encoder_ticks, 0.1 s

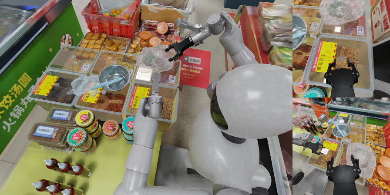R joints -66 45 105 -123 50 60 68, 255 -434 400, 75 28 -59, 36 -93 1, 71. L joints -77 3 81 -99 -96 57 24, 301 -239 233, 11 -63 -77, -99 -17 -1, 45. Camera 245 245 992, 11 -54 -84, -98 -21 1
1295,2556,3246,644,2622,2730,2821,71,1167,2085,2968,920,952,2701,2316,45

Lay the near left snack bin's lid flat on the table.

1295,2556,3246,644,2622,2730,2821,71,1156,2061,3008,955,966,2661,2291,46
